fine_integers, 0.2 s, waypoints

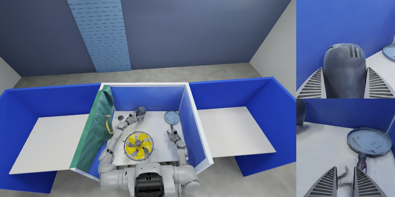R 510 -247 57, 77 16 -62, 20 -98 0, 40. L 737 76 113, 73 -56 -39, -62 -79 -3, 101. Camera -115 -13 1421, 63 -1 -77, -5 -100 -3
51045,-24710,5699,-27412,-2750,-13182,4010,73655,7629,11287,22296,-7902,14975,10142

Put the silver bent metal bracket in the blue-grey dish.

51047,-24713,5698,-27410,-2757,-13184,4136,73203,7355,10658,22363,-7827,14818,9653
